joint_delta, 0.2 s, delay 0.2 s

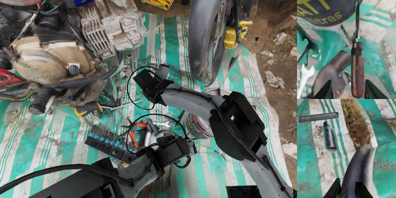R joints 43 149 111 -26 39 50, 485 2 84, 68 -22 -70, -29 -96 2, 17. L joints -63 114 43 16 -6 18, 196 -43 70, 35 -46 -82, -93 -25 -26, 37. Camera 133 76 715, 39 -2 -92, -3 -100 1

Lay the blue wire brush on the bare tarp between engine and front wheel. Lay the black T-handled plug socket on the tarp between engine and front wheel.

R478595553542489473483 L502506494498524511501
